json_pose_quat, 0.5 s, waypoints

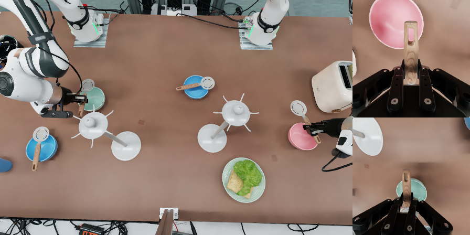R 483 -421 118, -26 16 -95, -6 -99 -15, 24. L 604 604 162, -32 -13 -94, 37 -93 0, 24. Camera 836 31 931, -32 0 -95, -2 100 0
{"right": {"position": [0.483, -0.421, 0.118], "rotation": [0.079, -0.988, 0.020, 0.135], "gripper": 0.024}, "left": {"position": [0.604, 0.604, 0.162], "rotation": [0.034, 0.967, 0.185, -0.172], "gripper": 0.024}}

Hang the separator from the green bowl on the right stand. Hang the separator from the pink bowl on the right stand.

{"right": {"position": [0.478, -0.418, 0.152], "rotation": [0.130, -0.985, -0.034, 0.107], "gripper": 0.000}, "left": {"position": [0.549, 0.547, 0.206], "rotation": [0.036, 0.967, 0.184, -0.173], "gripper": 0.000}}
